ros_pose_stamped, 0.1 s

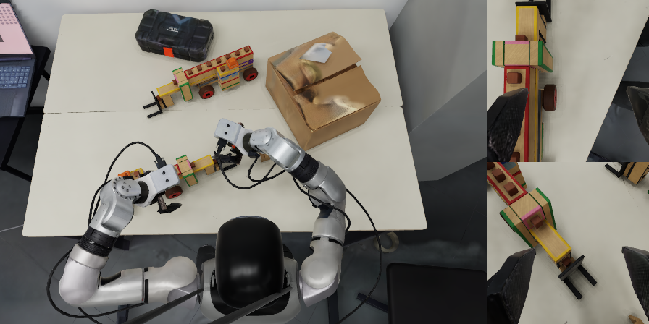R 352 69 181, 22 73 -65, 96 -29 0, 69. L 227 187 189, 22 -49 -84, -92 -40 0, 77. Camera 14 3 1034, 32 0 -95, -2 -100 -1
right_pose: {position: {x: 0.3519, y: 0.0691, z: 0.1811}, orientation: {x: -0.728, y: -0.541, z: -0.338, w: 0.251}}
right_gripper: {position: 0.0686}
left_pose: {position: {x: 0.2266, y: 0.1875, z: 0.1885}, orientation: {x: 0.802, y: -0.527, z: 0.236, w: 0.152}}
left_gripper: {position: 0.0773}

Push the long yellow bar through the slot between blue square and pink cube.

finished: true
